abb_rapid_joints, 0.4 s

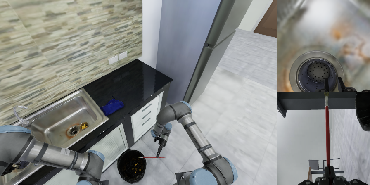R joints -74 -174 -88 -98 138 -90, 263 -161 -385, -85 53 0, -1 -1 -100, 5. L joints -8 -131 -92 -49 88 181, 234 938 -155, 2 -3 -100, -98 17 -3, 19. Camera -53 5 872, 68 -3 -73, -8 -100 -3
T_ROB_R: MoveAbsJ [-74.4,-174.1,-88.4,-97.5,137.7,-89.8], vmax, fine, tool0;
T_ROB_R: g_MoveTo 4.7;
T_ROB_L: MoveAbsJ [-8.1,-130.9,-91.6,-48.9,88.3,181.4], vmax, fine, tool0;
T_ROB_L: g_MoveTo 18.6;

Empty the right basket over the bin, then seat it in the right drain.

T_ROB_R: g_MoveTo 0.4;
T_ROB_L: MoveAbsJ [-8.9,-114.1,-100.2,-58.9,82.4,179.5], vmax, fine, tool0;
T_ROB_L: g_MoveTo 18.0;
